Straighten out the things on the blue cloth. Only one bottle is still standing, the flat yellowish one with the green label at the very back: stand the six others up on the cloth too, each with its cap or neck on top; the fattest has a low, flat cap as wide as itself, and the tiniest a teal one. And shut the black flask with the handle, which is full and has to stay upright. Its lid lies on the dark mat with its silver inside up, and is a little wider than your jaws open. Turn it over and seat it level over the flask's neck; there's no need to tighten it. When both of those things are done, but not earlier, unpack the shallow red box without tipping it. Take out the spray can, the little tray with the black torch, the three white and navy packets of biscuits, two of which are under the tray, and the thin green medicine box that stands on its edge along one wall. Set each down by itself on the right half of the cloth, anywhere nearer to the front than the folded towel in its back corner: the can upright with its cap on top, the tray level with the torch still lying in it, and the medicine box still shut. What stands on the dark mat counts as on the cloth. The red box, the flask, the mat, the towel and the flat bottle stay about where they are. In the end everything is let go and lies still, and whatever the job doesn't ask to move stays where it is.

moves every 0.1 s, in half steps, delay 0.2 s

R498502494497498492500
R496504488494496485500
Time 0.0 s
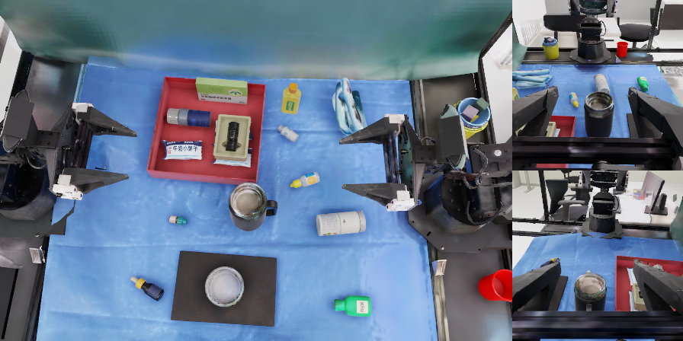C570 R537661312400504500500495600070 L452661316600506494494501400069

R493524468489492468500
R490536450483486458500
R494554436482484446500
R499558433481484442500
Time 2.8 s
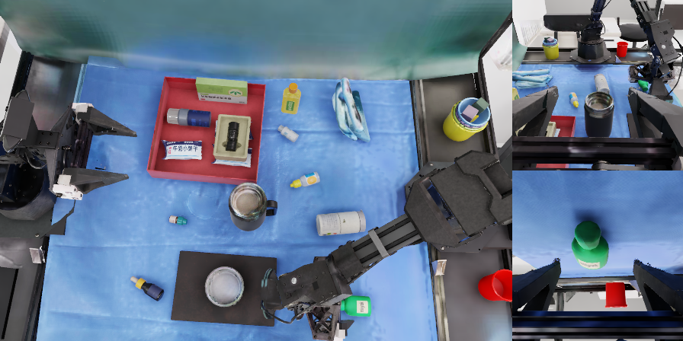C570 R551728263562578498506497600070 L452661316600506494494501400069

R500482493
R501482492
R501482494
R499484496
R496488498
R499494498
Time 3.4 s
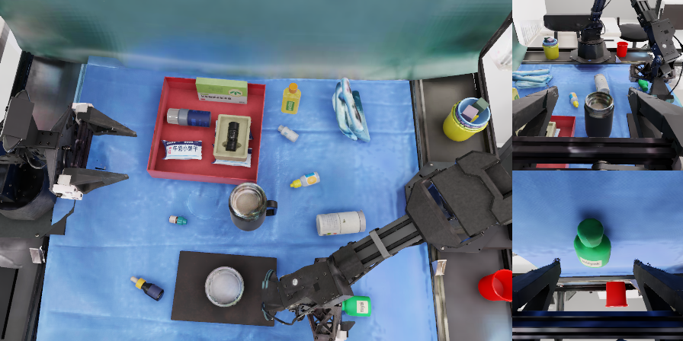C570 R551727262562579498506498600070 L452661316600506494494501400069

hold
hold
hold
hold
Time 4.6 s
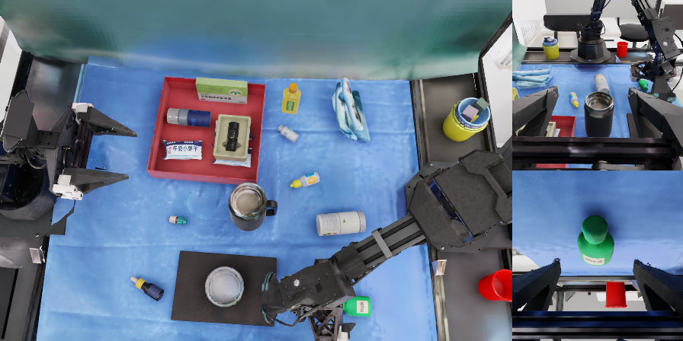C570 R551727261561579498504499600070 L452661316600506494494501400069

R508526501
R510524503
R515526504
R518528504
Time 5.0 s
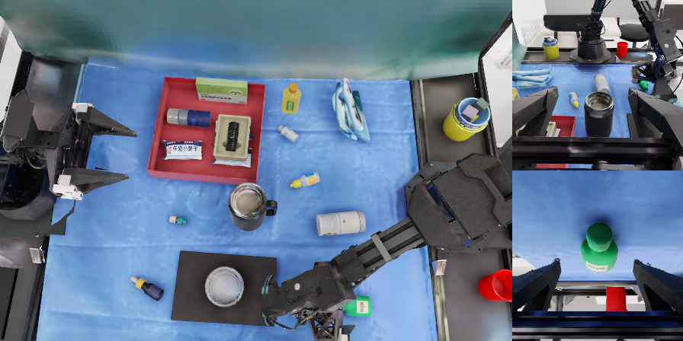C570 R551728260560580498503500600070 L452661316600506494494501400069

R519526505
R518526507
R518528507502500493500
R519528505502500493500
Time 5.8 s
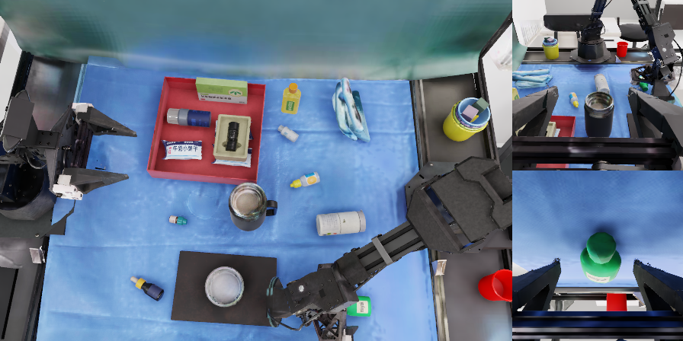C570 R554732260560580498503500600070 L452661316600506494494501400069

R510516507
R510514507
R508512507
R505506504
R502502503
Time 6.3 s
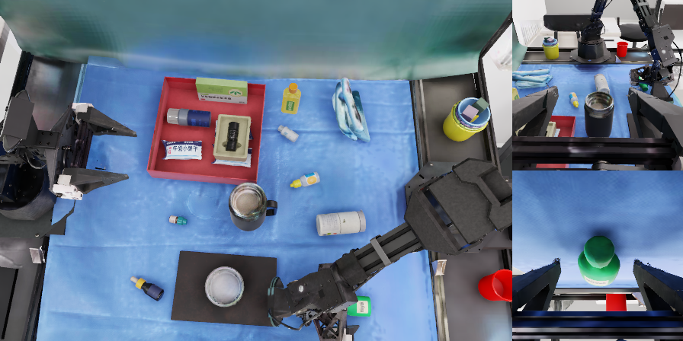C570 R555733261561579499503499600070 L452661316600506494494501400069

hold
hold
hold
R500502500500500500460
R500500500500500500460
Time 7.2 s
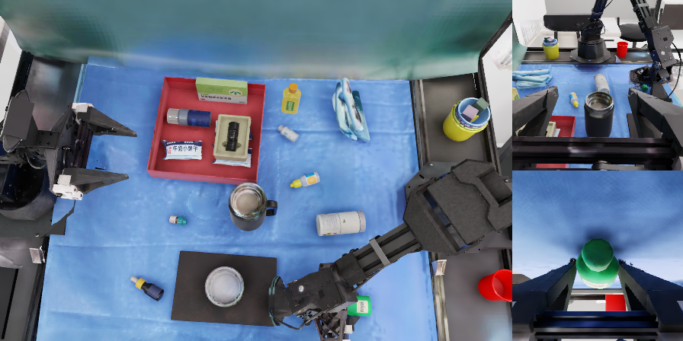C570 R555734261562579499503499600039 L452661316600506494494501400069

R502480499497500502490
R502460496496500505490
R505456486484504522490
R506460478471506537490
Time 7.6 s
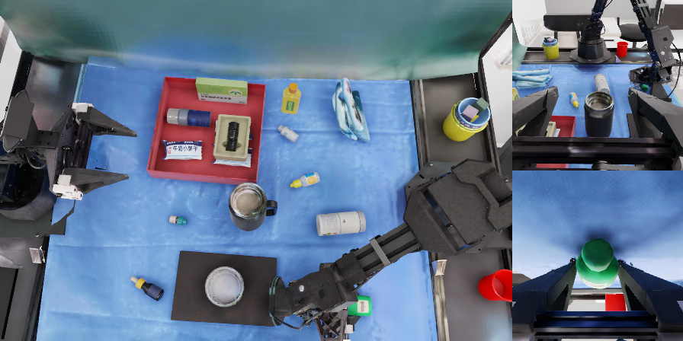C570 R555733261562579499503499600039 L452661316600506494494501400069

R505472474465508549490
R504480472465508557490
R501486474468508560490
R499488476469508561490
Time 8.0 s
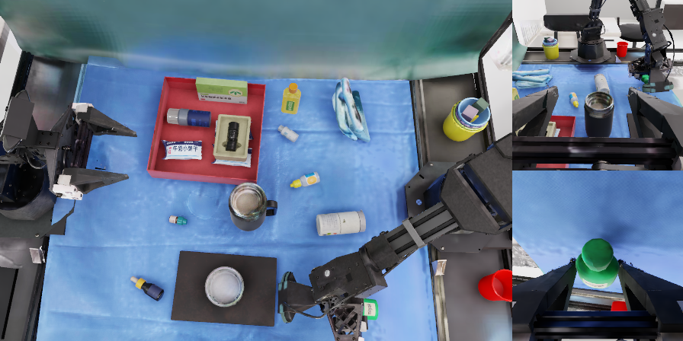C570 R557729259544588484505515599039 L452661316600506494494501400069

R497490480473506563490
R495488484477504565490
R496488485481500567490
R496488488484498568490
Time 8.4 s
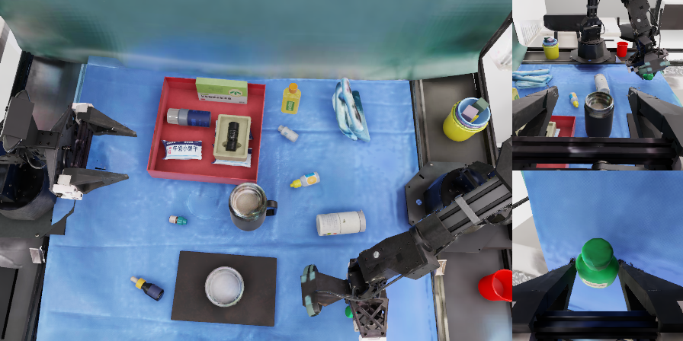C570 R557727255509594467498533594039 L452661316600506494494501400069

R498490491491496567490
R497490492495496566490
R498488494501492567490
R498486497504490568490
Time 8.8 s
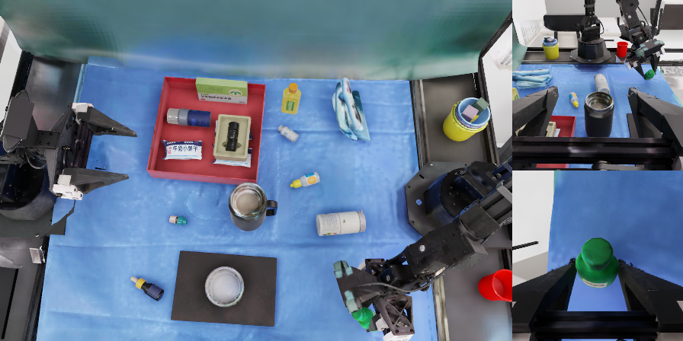C570 R558726254473588460482536592039 L452661316600506494494501400069

R498486501510490566490
R500484503514490565490
R501490504515490556490
R502496506516490551490
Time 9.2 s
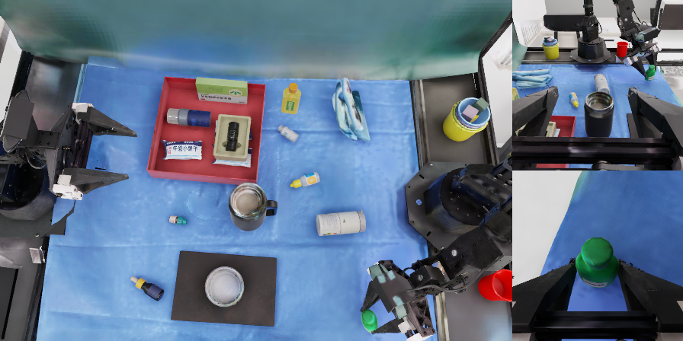C570 R558724253443572459462521590039 L452661316600506494494501400069

R500512507511494534490
R501524504507496522490
R500524503504498512490
R498520501502498506490
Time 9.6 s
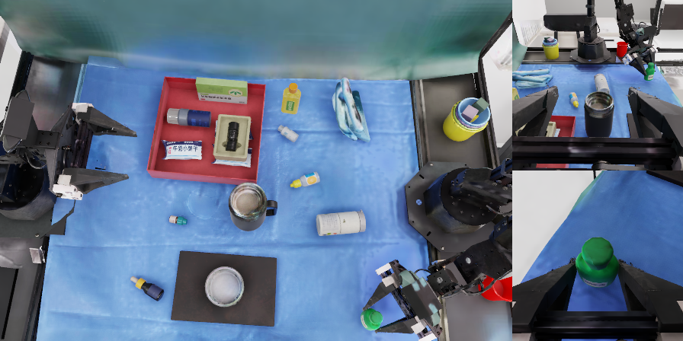C570 R559724254428558461454503589039 L452661316600506494494501400069

R499512498
R500508500
hold
hold
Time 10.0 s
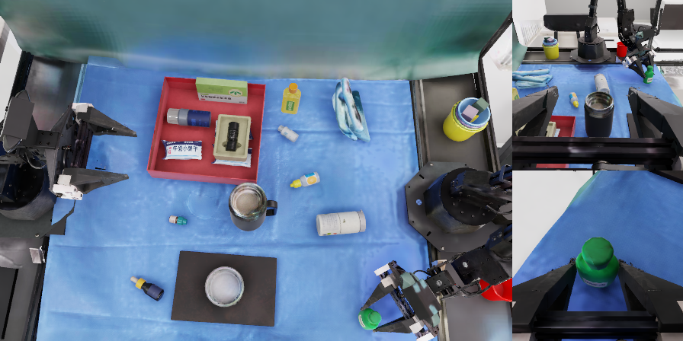C570 R559727254427556461453501588039 L452661316600506494494501400069

hold
R500504503
R500508503
R500508500
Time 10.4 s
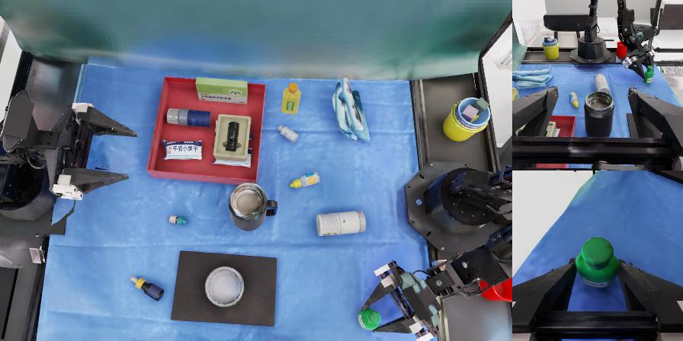C570 R559728254427556461453500588039 L452661316600506494494501400069

R500510500
R500510500
R500500500
R500500500500500500490
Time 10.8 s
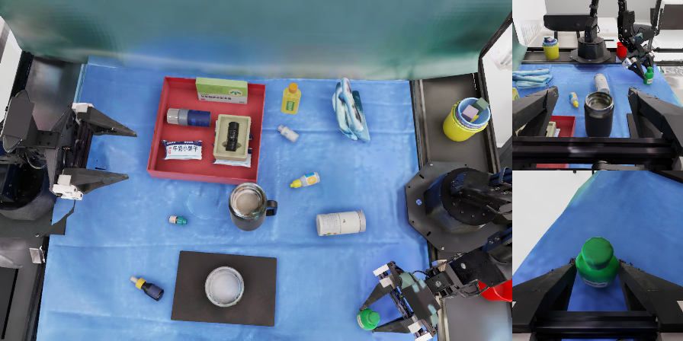C570 R558728254426555461453501588039 L452661316600506494494501400069

hold
hold
hold
R501502502500500500528
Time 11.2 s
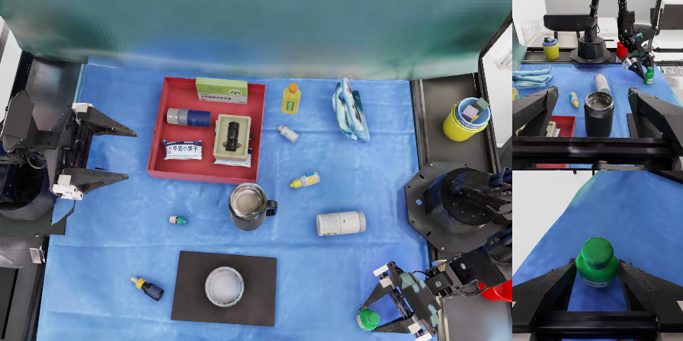C570 R558728253426555460453501588039 L452661316600506494494501400069

R500500500500500500528
R500500500500500500523
R500500500500500500505
hold
hold
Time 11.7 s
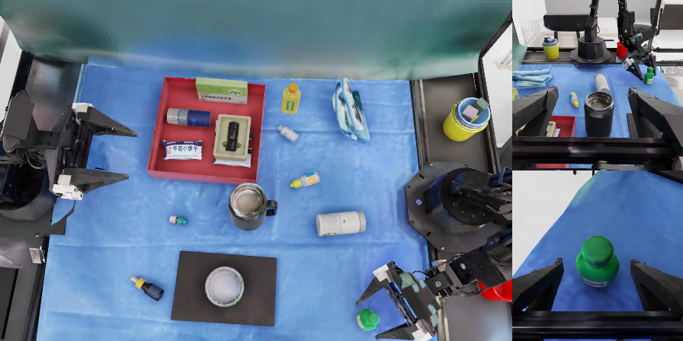C570 R558728253426555460453501588065 L452661316600506494494501400069

hold
R511490504
R524480509499502498500
R541474514494508485500
R550476517488514471500
R542472513480510457500
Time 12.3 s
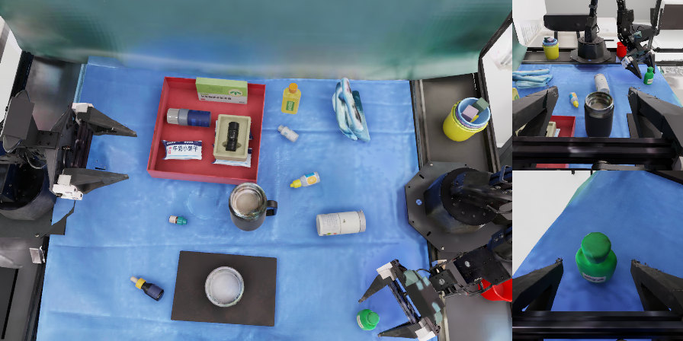C570 R561727255426555462455502589065 L452661316600506494494501400069

R532466506474504452500
R508450514471498459500
R493438523471496469500
R475440549478500484500
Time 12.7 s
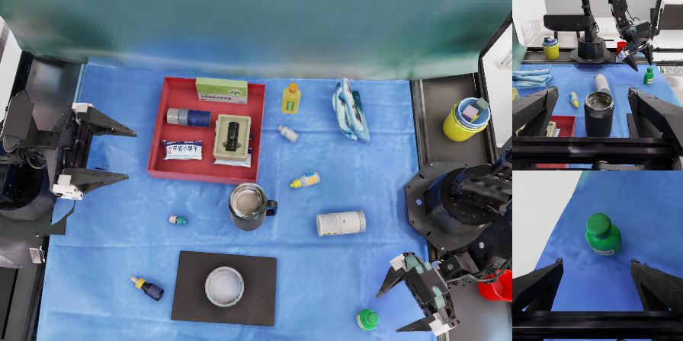C570 R568721257439567457461522590065 L452661316600506494494501400069

R462444569485504494500
R455464592496514498500
R451478607504522499500
R463498616511526494500
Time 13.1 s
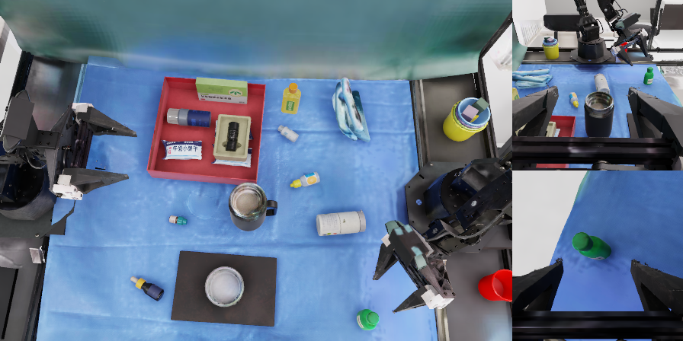C570 R563712267445567450466537587065 L452661316600506494494501400069

R471510620514528489500
R487522618513524480500
R501530614512520473500
R511530597505514471500
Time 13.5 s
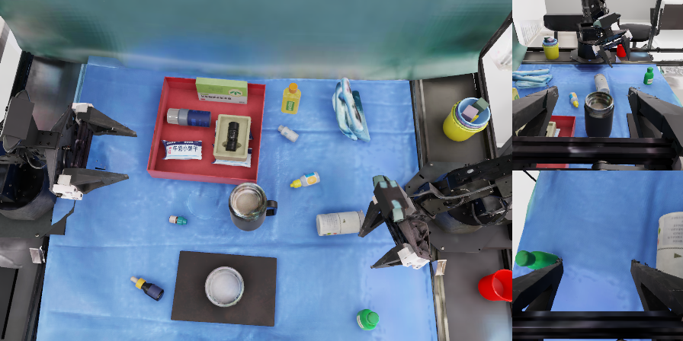C570 R557712288441572464483532593065 L452661316600506494494501400069

R514526582501506472500
R500518550502498486500
R488514527503494498500
R482510506502492503500
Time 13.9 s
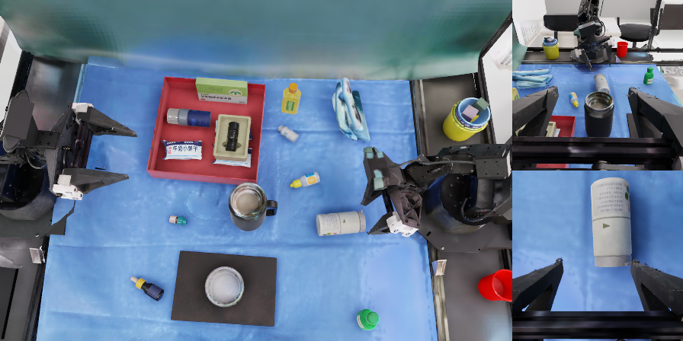C570 R561719305452583472496530595065 L452661316600506494494501400069

R482506503
R484500502
R488498501
R492496499
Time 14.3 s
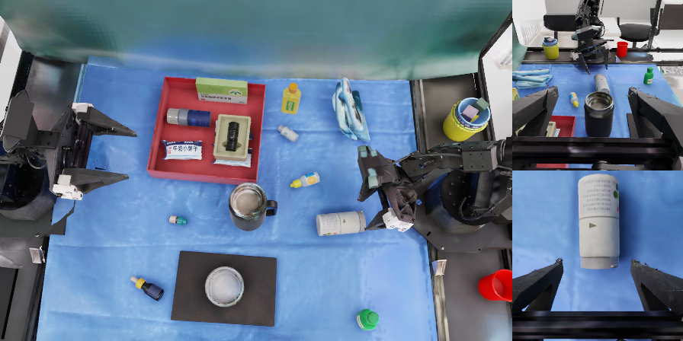C570 R560722307454584472493528596065 L452661316600506494494501400069

R492494499
R493494500
R493494500
R493494500
R493494500
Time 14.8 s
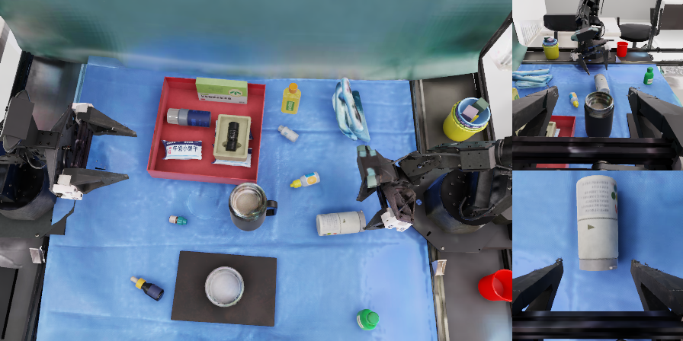C570 R559722307454584472493528596065 L452661316600506494494501400069

R494496502
R496496501
hold
hold
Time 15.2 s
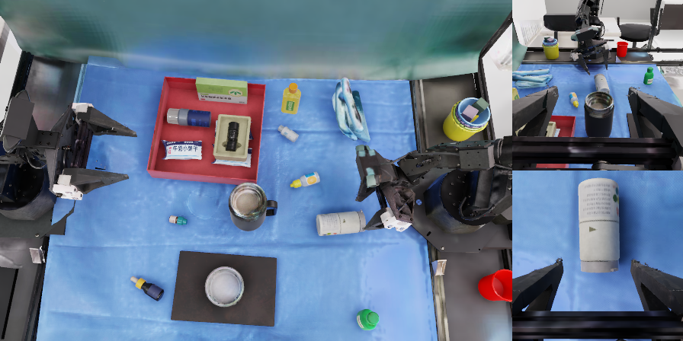C570 R559722307453584471492528596065 L452661316600506494494501400069

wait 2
R489502498500500500495
R478506497500498500495
R470516493
R467522490
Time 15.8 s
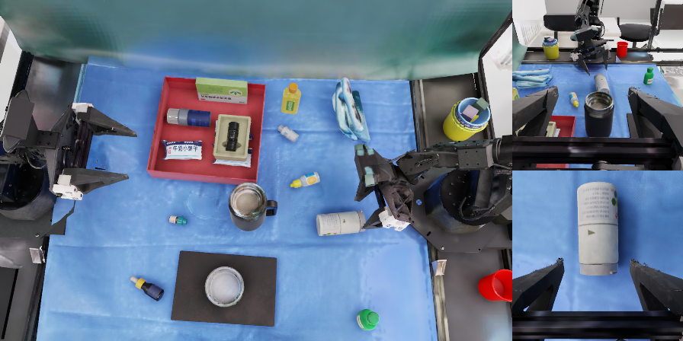C570 R557722307453584472493529596062 L452661316600506494494501400069

R474530485
R478532484
R484530485
R488526487
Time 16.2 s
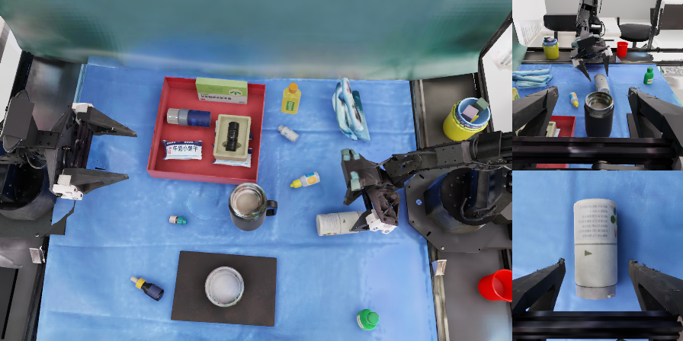C570 R552726306453584471492528596061 L452661316600506494494501400069

R493520490
R496514491
R500508493
R502504493
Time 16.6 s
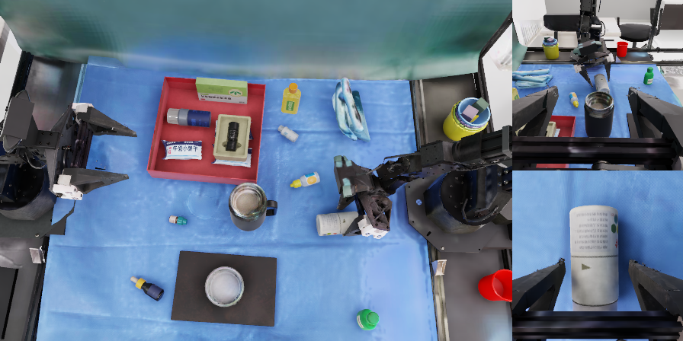C570 R550730305453584472492528596061 L452661316600506494494501400069

R502500493
R504500495
R504500495
R502500493
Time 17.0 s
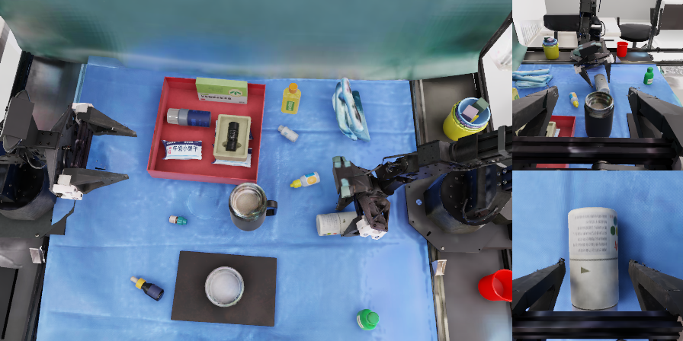C570 R549731305453584472493528596061 L452661316600506494494501400069

R504502495
R503502498
hold
hold
R502500499500498500460
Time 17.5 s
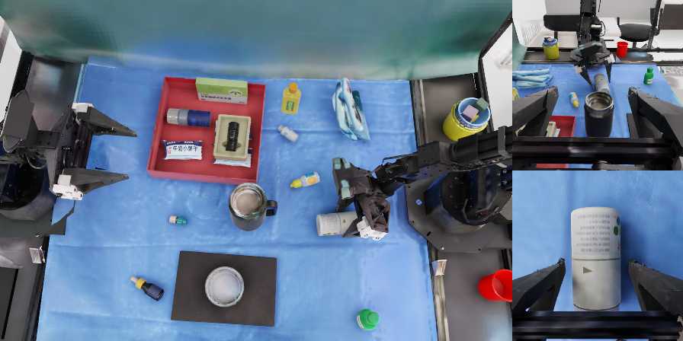C570 R549731304454584471492528596061 L452661316600506494494501400069

R502500499500498500460
R502500499500500500460
R502500499500500500460
R502500499500500500460
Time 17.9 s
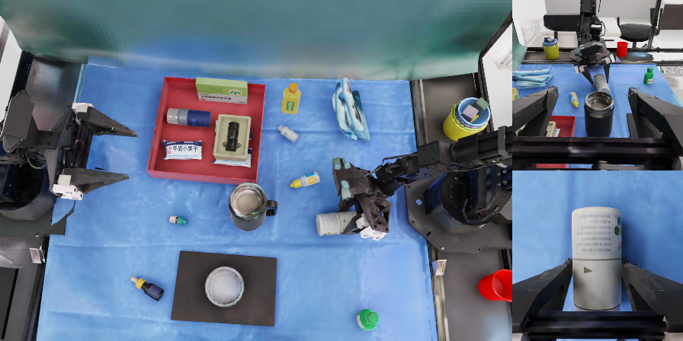C570 R549731304454584471491528596046 L452661316600506494494501400069

R502500499500500500460
R500492497
R498482497
R501468494496504498490
R502456493493506498490
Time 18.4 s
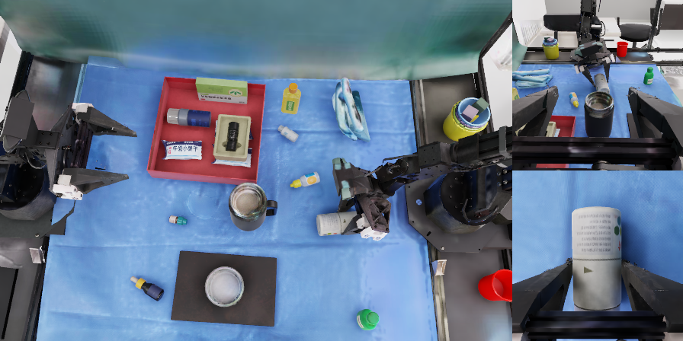C570 R550730304454584471492528596046 L452661316600506494494501400069

R510456483480514490490
R518460474467524483490
R526468468459530476490
R526472468458534471490
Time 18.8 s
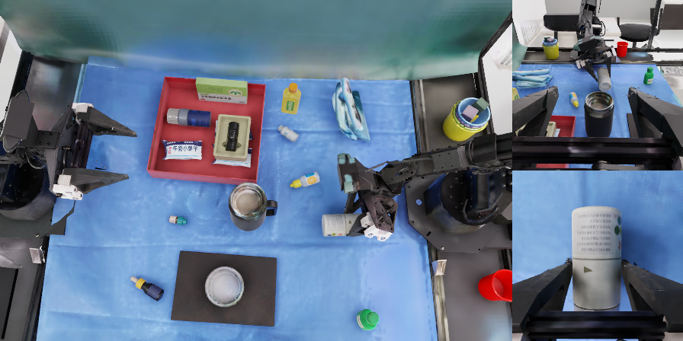C570 R552724301457584466502538593046 L452661316600506494494501400069

R527480469456534465490
R529484468457532463490
R525486471459530459490
R526488468461530455490
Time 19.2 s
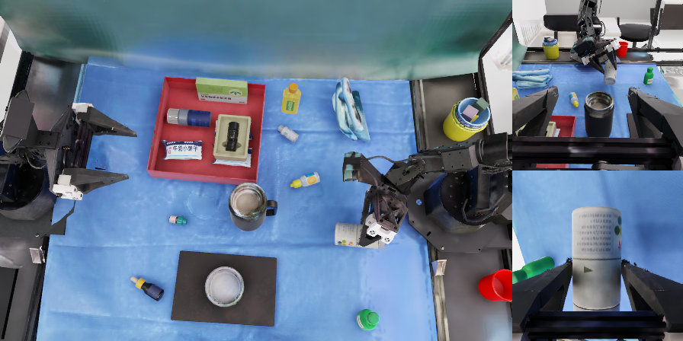C570 R558720294464580452529558576046 L452661316600506494494501400069

R524488469463528451490
R520488470464524449490
R520488470467522447490
R520488470469520446490
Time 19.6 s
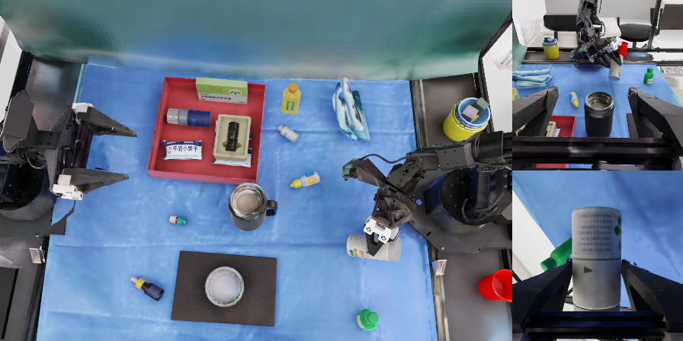C570 R564719288478576438559561553046 L452661316600506494494501400069

R523488470472516443490
R523486470472514441490
R528488471474510439490
R528488471476508438490
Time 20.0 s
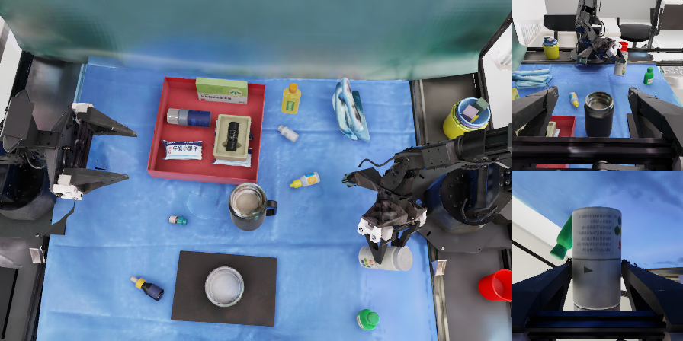C570 R569717282494568427584543533046 L452661316600506494494501400069

R526492475481504442490
R524496479486502448490
R518510484490502460490
R514522489493502470490
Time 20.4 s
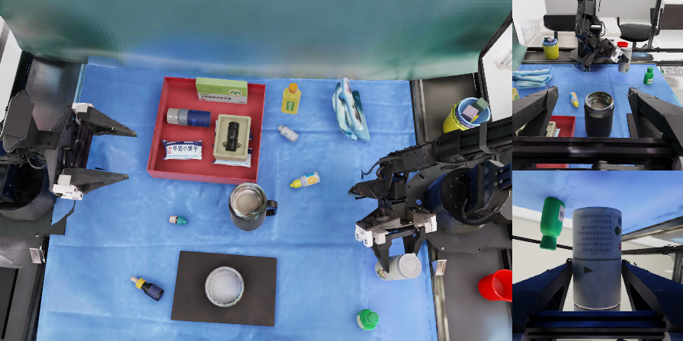C570 R574716277513556418596513525046 L452661316600506494494501400069

R506526495495502484490
R500522497497502492490
R500512497
R502506499
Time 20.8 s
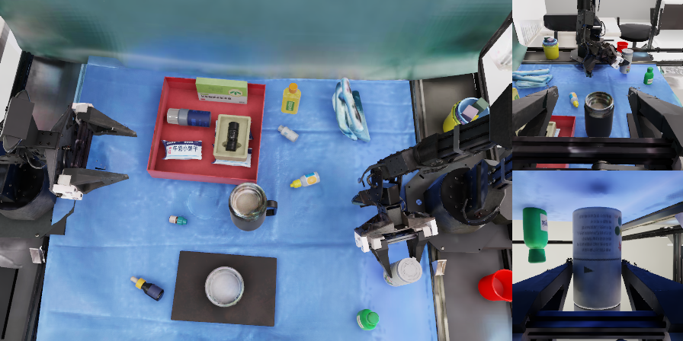C570 R576719276521550416597499524046 L452661316600506494494501400069

hold
hold
hold
hold
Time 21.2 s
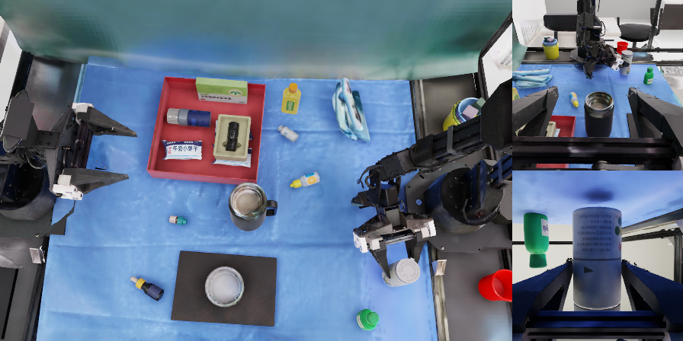C570 R576721275521550416597499523046 L452661316600506494494501400069

R502502499
R502504499
R502506499
R500506500
R500506500
R501508502
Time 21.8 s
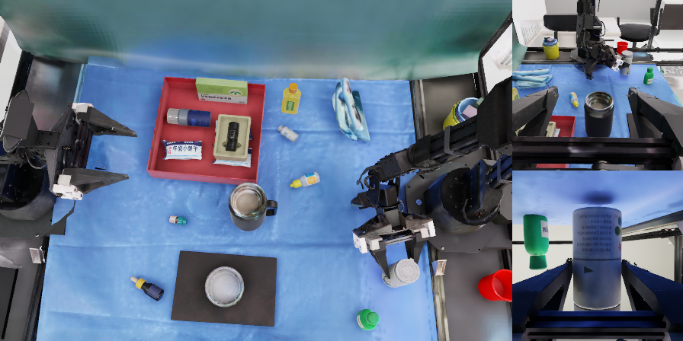C570 R576721275521549416597499523046 L452661316600506494494501400069

R500508500
R500506500
R500506500
R503506500
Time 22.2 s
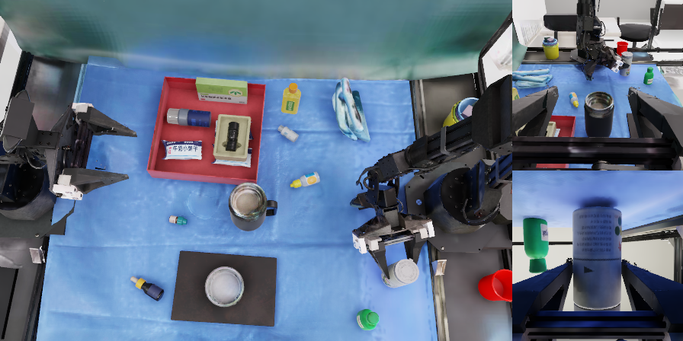C570 R576722275521549416597498523046 L452661316600506494494501400069

R501508502
R503508500
R503508500
R502506499
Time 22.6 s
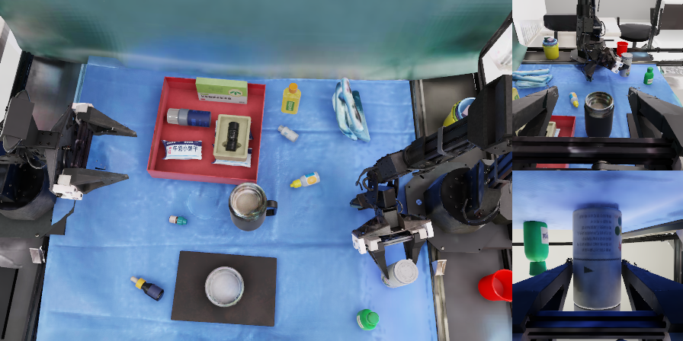C570 R576723275521549416597499523046 L452661316600506494494501400069

R500500500
R500500500500500500490
hold
hold
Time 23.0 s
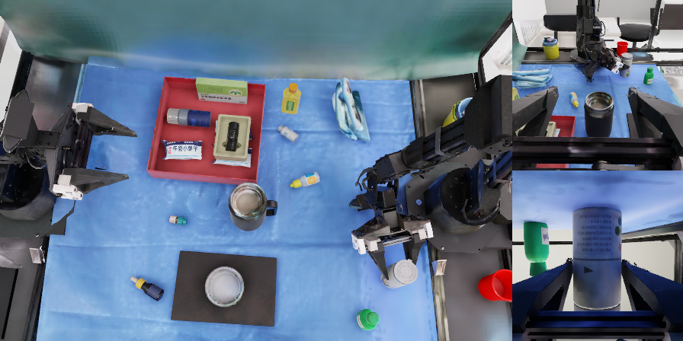C570 R576724275521549415597499523046 L452661316600506494494501400069

R500500500500500500516
R500502500500500500516
R501502502500500500513
hold
hold
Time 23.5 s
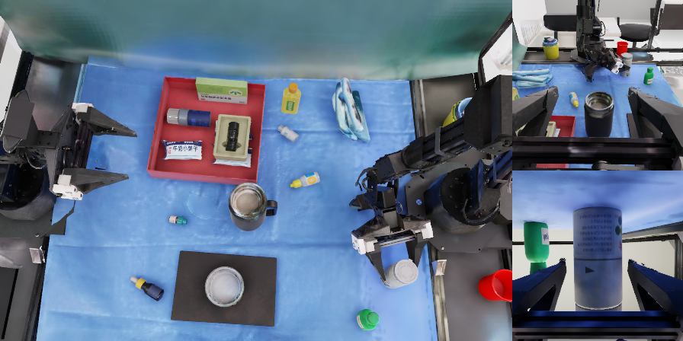C570 R576724275521549415597499523060 L452661316600506494494501400069

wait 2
R496484515
R495470529497498500500
R480440540492480503500
R469418541490464507500
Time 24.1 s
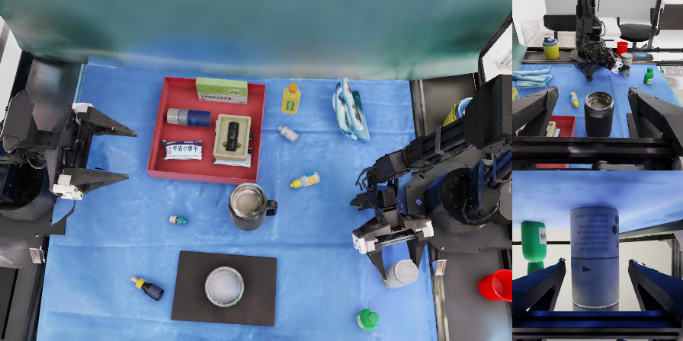C570 R577723276522548415597499524060 L452661316600506494494501400069

R449420531498448517500
R433434524505442526500
R419446509513440533500
R407454500518442537500
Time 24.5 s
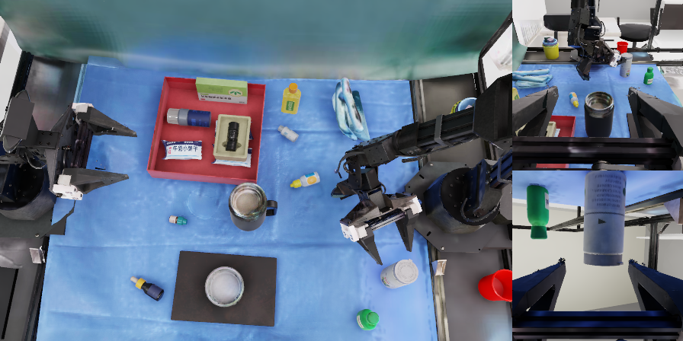C570 R570711283538547420589505545060 L452661316600506494494501400069

R387462493522446539500
R372470490523448540500
R356484486523456540500
R348496485523462540500
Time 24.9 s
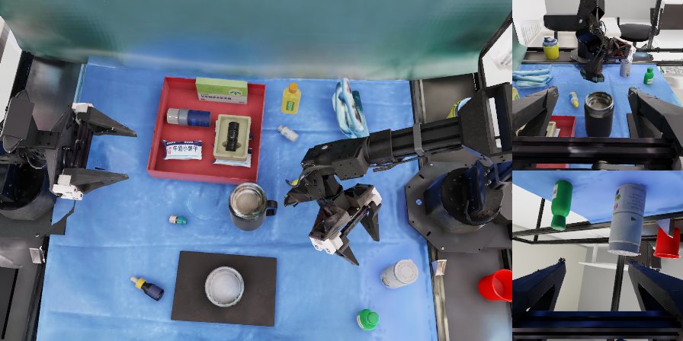C570 R552705284551564442565516574060 L452661316600506494494501400069

R342506484523468537500
R342512484523472537500
R342512484524476535500
R342512484527480532500
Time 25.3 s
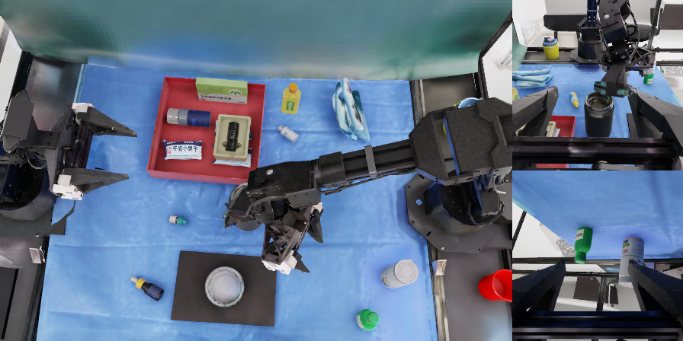C570 R527707282547581464542515589060 L452661316600506494494501400069

R356512486529486531500
R370508488529490531500
R396510496523498530500
R418510502517504530500
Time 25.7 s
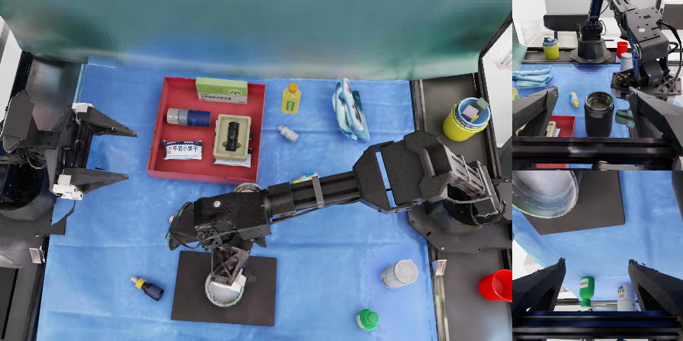C570 R501713280537592484529505596060 L452661316600506494494501400069

R447504503511504524500
R467500503506504518500
R482488499502502513500
R486480495500502510500
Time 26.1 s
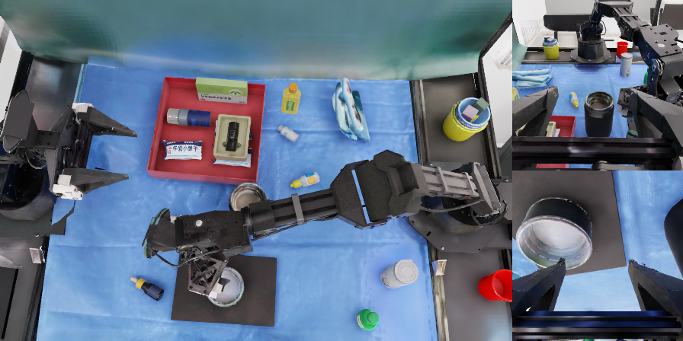C570 R490719281527596494529498596060 L452661316600506494494501400069

R492478496500502507500
R494476495500502507500
R494476495498502507500
R494476495498500507500
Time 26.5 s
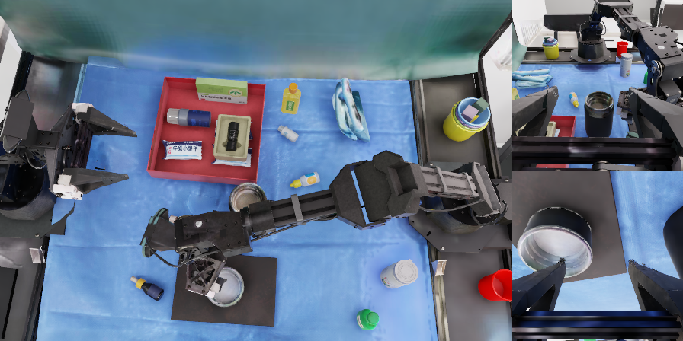C570 R489720281525597494529498596060 L452661316600506494494501400069

R495478496499500506500
R493478498
R493480498
R495480496
